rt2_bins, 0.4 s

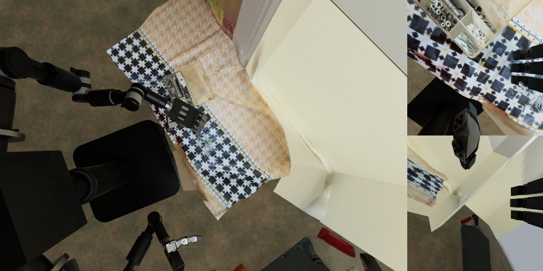R 344 -468 196, 92 0 -39, -1 100 -3, 114, tips -112 -40 144, -161 -174 131, -136 -196 131, -109 -214 123. L 434 101 55, -45 11 -89, 88 -8 -46, 114, tips -112 42 144, -160 173 129, -132 191 125, -104 208 116. Camera 519 -35 1200, 2 4 -100, 93 -37 0

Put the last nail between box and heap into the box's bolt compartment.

0 128 128 128 128 128 128 0 128 128 128 128 128 128 128 128 128 128 128 128 122 113 128 128 128 145 0 128 128 128 128 128 128 128 128 128 128 128 128
